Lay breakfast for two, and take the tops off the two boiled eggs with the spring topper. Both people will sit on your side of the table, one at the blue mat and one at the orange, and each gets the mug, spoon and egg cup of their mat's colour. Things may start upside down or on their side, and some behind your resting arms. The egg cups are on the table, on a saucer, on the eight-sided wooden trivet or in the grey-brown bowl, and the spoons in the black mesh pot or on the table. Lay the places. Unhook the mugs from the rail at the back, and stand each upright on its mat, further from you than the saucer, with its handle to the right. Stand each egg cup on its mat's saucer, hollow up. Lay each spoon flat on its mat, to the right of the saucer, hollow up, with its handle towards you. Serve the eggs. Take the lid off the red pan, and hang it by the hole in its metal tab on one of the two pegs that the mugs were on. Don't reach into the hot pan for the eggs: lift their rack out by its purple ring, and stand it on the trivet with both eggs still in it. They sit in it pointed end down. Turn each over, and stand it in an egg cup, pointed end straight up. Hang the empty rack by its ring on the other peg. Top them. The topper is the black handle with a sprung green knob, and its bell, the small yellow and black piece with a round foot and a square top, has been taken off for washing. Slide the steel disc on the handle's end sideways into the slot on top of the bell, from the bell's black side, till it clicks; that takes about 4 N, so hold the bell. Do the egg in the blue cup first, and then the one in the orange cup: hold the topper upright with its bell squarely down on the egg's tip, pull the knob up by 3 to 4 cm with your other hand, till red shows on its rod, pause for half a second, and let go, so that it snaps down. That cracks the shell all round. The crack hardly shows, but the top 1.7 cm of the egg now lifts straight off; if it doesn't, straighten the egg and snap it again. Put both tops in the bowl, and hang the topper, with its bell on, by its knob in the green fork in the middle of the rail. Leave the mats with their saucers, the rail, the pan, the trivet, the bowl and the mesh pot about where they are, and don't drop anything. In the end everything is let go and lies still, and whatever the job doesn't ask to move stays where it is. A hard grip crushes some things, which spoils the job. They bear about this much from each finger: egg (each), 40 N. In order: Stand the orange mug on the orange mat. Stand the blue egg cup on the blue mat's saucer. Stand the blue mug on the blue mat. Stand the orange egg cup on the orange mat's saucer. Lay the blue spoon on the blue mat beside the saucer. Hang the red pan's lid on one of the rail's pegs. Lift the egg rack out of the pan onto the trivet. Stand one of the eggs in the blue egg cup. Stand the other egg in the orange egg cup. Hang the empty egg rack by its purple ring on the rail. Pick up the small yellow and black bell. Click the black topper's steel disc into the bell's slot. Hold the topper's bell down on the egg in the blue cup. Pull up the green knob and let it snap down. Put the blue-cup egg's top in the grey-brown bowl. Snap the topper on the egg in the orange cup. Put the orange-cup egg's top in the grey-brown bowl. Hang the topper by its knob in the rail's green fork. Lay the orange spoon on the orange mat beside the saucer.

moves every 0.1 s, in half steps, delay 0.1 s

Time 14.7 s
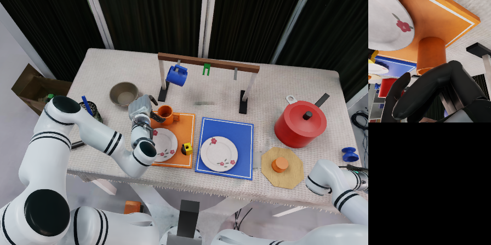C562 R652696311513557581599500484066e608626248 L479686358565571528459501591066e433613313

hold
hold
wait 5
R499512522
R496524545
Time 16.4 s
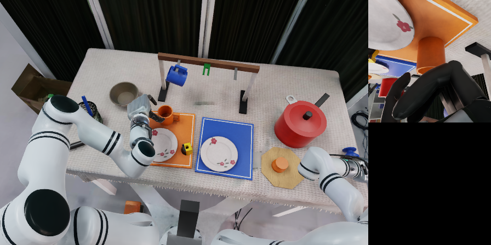C562 R652702321514557581599500483047e602630259 L478685358565571528459501591066e432612313

R500500500500498500460
R500488500
R500474500
R504466499
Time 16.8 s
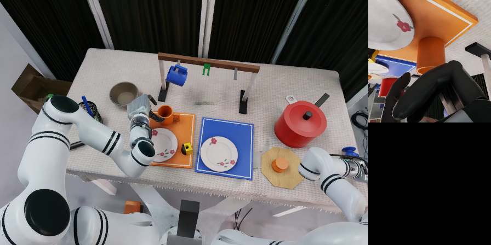C562 R651701322512557581599500485047e603629258 L478685358565571528459501591066e432612313

R506466497
R504480497
R506492497
hold
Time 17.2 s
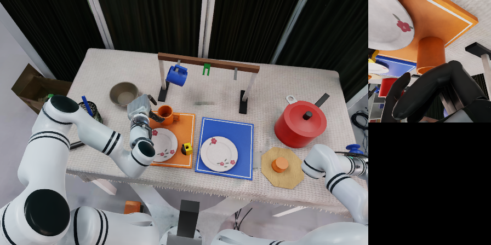C562 R652696322513557581599500485047e605627257 L478685358565571528459501591066e432612313

hold
hold
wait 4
R479478493497492492490
R460458485494482483490
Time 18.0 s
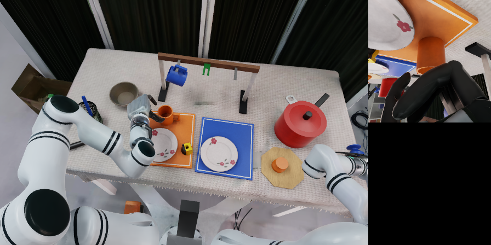C562 R651695321512557581599499485047e605627257 L478685358565571528459501591067e432612313

R470462484494484483490
R470472488493482481490
R457474496491476475490
R447480499490472473490
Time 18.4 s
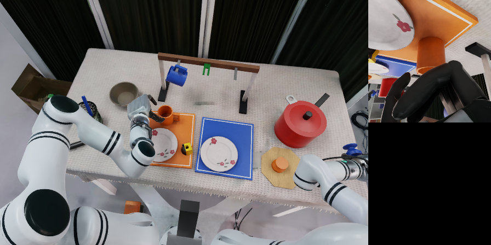C562 R644688319509560580599486499047e607626254 L478685358565571528459501591067e432612313

R445482499490472473490
R446482501491472475490
R446480501493474475490
R446480503492472473490
